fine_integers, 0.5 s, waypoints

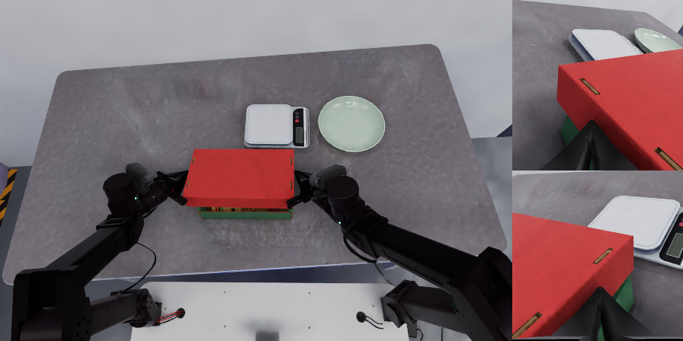R 321 -85 123, 74 54 -41, 48 -84 -24, 0. L 339 207 113, 67 -65 -35, -57 -76 31, 0. Camera 0 -14 878, 41 4 -91, -2 -100 -5
32103,-8487,12285,-22628,-4197,-13436,0,33912,20658,11276,21273,-4655,12886,0

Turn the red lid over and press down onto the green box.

32249,-7859,12803,-21439,-4766,-15136,0,34083,20160,11423,19989,-5386,14443,0
